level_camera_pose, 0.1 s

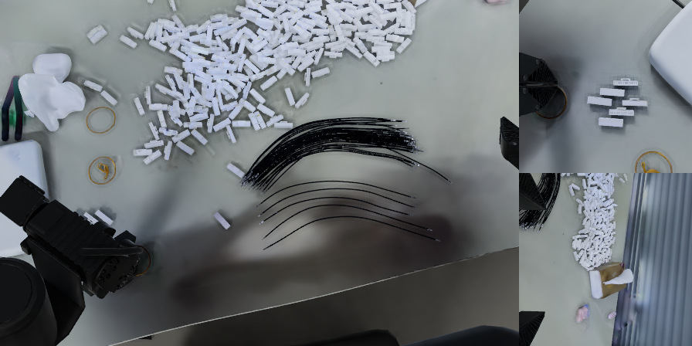R 329 630 277, -31 58 75, 92 -2 40, 108. L -189 826 98, 0 100 1, 57 -1 82, 3. Camera 842, 0 96 28, 100 0 0
R582657319469558575592498540108 L453706275500600501557499582003

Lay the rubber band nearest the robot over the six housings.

L453701275500600501557499582000
